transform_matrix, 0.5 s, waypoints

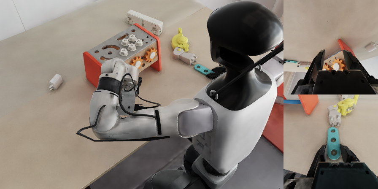R 231 -213 11, 79 25 -56, 30 -95 -1, 33. L 261 161 101, 35 -10 -93, 58 81 13, 47. Camera -220 415 780, 52 -35 -78, -55 -83 0
right matrix: 0.539 0.298 0.788 0.231 0.158 -0.955 0.252 -0.213 0.827 -0.012 -0.562 0.011; gripper: 0.033
left matrix: -0.736 0.578 0.353 0.261 0.584 0.806 -0.102 0.161 -0.343 0.131 -0.930 0.101; gripper: 0.047

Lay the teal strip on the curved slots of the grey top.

right matrix: 0.504 0.284 0.816 0.241 0.128 -0.958 0.255 -0.189 0.854 -0.024 -0.519 0.073; gripper: 0.022
left gripper: 0.049
